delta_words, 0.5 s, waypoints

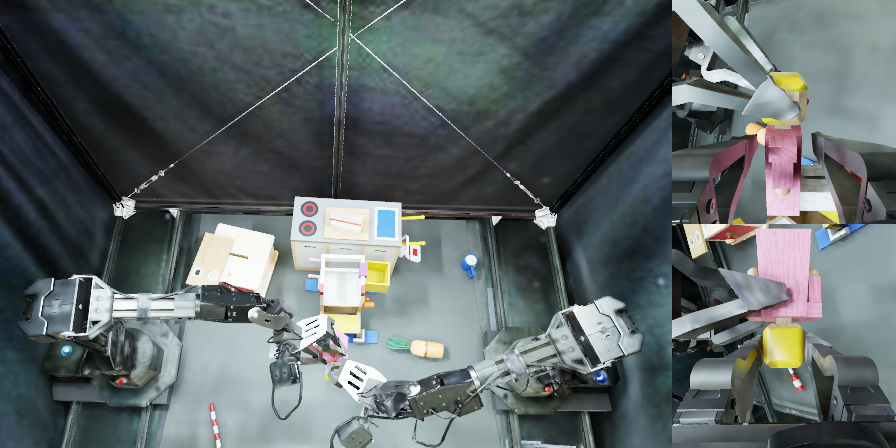R 20 1017 165, -62 73 30, 65 69 -32, 32. L 17 1025 200, 66 68 -31, -75 64 -18, 42. Camera 1245, 2 90 44, 100 -2 0

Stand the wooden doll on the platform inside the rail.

R right 8 down 6 near 12 tipleft 1 close 32 L left 45 up 25 away 30 tipnear 8 ccw 5 tipleft 2 open 1
